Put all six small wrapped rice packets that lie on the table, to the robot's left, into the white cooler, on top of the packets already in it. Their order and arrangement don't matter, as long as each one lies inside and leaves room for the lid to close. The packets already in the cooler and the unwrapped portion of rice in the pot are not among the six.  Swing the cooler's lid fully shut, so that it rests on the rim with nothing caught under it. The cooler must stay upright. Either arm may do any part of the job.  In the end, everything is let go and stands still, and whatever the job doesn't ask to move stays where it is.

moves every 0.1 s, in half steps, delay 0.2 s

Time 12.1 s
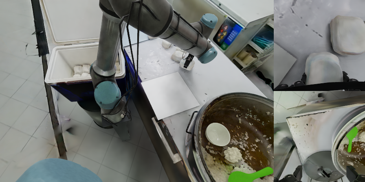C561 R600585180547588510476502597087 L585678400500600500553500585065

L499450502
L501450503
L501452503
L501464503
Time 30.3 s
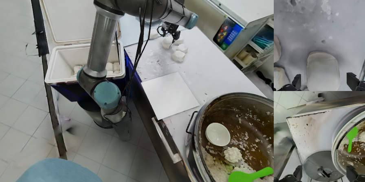C561 R600585180547588510476502597087 L559679458500600500433500574088

L500540500
L500532500
L500524500
L500514500500500500460
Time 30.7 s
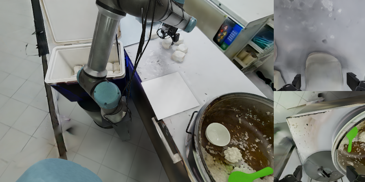C561 R600585180547588510476502597087 L559684458500600500433500574088

L500506500500500500460
L500500500500500500460
L500494500
L500492500500500500460
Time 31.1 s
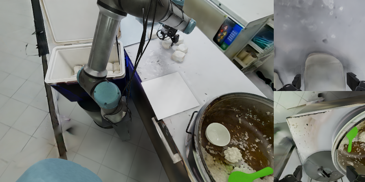C561 R600585180547588510476502597087 L559686458500600500433500574084

L500490500500500500460
L500478500500500500460
L500466500500500500460
L502456501500500500460
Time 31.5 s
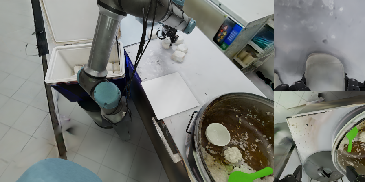C561 R600585180547588510476502597087 L559686458500600500433500574064

L502450501
L502448501
L502446501
L502446501
